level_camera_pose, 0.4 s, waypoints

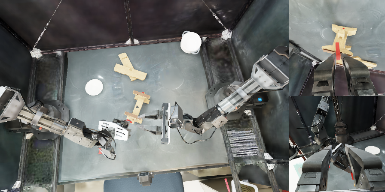R -25 639 112, -100 -3 7, 6 16 98, 26. L -94 799 137, 45 80 41, -88 32 34, 8. Camera 923, -1 95 31, 100 2 0
R494660278400497507506516598026 L477700284545580541412532534008

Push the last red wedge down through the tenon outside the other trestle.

L478703286544580541411531534000
